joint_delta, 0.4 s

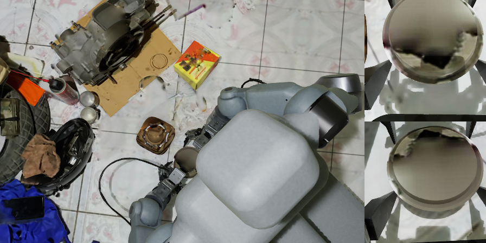R joints -70 56 -16 85 -19 1 -44, 156 -20 30, -9 64 -76, 99 13 0, 95. L joints 83 -55 6 -90 17 3 34, 146 47 29, 9 -64 -77, -99 -15 1, 96. Camera 78 116 1739, 12 -11 -99, -69 -72 0

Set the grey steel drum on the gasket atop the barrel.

R500473516589526452463489 L511531479407474548529490
